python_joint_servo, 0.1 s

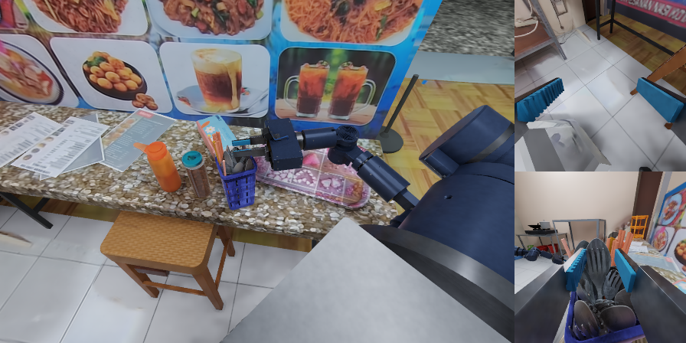R joints 105 -73 95 79 -80 63 -81, 520 -331 219, 57 82 -3, 82 -57 -3, 35. L joints -81 -95 98 -77 28 22 -25, 579 421 -158, 75 1 -66, -1 -100 -3, 91. Torso joints 557. Base. Head -42 50. Camera 133 -55 682, 48 -43 -76, -67 -74 -1
right.servo_j([1.833, -1.272, 1.658, 1.380, -1.392, 1.106, -1.410])
right.gripper.move(0.035)
left.servo_j([-1.420, -1.660, 1.716, -1.336, 0.487, 0.388, -0.432])
left.gripper.move(0.091)
torso.move(0.557)
base.move(0.000, 0.000, 0.000)
head.move(-0.734, 0.873)

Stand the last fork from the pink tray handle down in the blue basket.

right.servo_j([1.832, -1.231, 1.665, 1.422, -1.393, 1.113, -1.344])
right.gripper.move(0.034)
